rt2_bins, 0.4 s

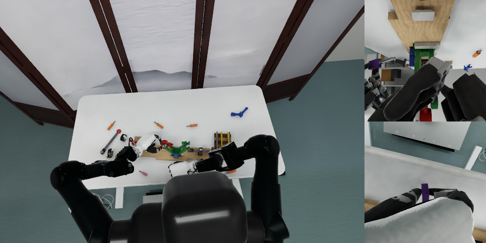R 267 17 48, 10 3 -99, -25 97 0, 9, tips -18 145 183, -14 175 188, -25 143 149, -46 148 144, -68 151 138. L 412 91 89, -10 -84 -53, 99 -13 1, 5, tips 45 125 188, 46 174 194, 49 130 149, 69 135 140, 89 138 130. Camera -7 12 1143, 47 -3 -88, -7 -100 0

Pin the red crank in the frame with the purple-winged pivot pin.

0 128 128 128 128 128 128 255 128 128 128 128 128 128 128 128 128 128 128 128 128 128 128 128 127 128 128 128 128 255 128 128 128 128 128 128 128 128 128 128 128 128 128 128 128
